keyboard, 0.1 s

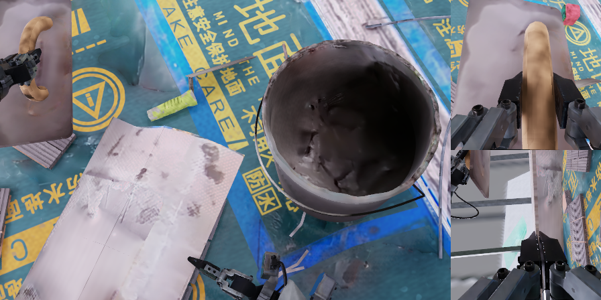R -57 971 158, -88 -2 48, -2 100 0, 3. L -318 785 465, 13 64 76, 96 -26 6, 24. Camera 1176, 0 94 35, 100 0 0

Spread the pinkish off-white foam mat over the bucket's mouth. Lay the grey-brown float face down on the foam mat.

R> d6 r23 w2 e1 x3 L> x24
